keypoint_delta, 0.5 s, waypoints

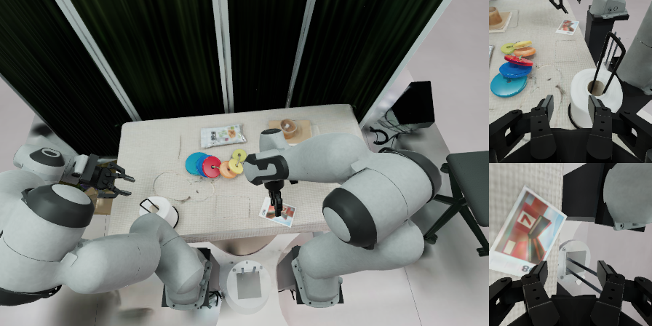R 122 1015 325, 10 84 -54, 16 -55 -82, 60. L -431 915 376, 78 62 -6, -8 0 -100, 44. Camera 1130, 0 89 46, 100 0 0

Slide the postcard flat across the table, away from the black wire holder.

R516556492500498496499503503 L500500500
